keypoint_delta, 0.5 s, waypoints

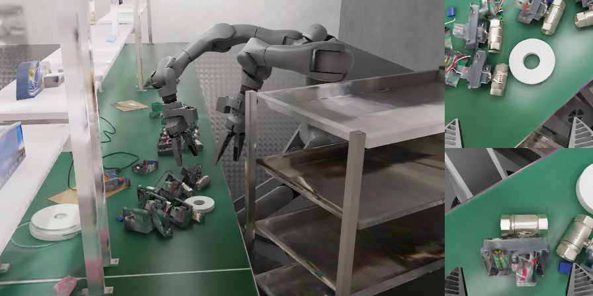R -140 710 1817, 26 96 -12, -42 0 -91, 117. L 11 606 1538, -29 96 -5, 57 21 80, 119. Camera 815, 0 34 94, 100 0 0

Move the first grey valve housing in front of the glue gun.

R530539488506501500496500495
